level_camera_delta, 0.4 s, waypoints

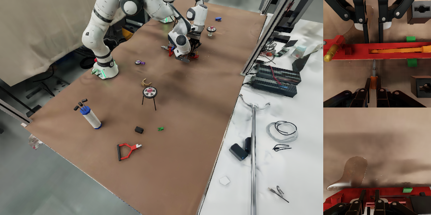R 229 825 1134, 30 76 57, -89 0 47, 19. L 272 829 1209, -12 97 -22, -87 1 49, 13. Camera 852, -1 82 57, 100 2 0

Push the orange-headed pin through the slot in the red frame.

R499500500500500500501 L497493497499500500488
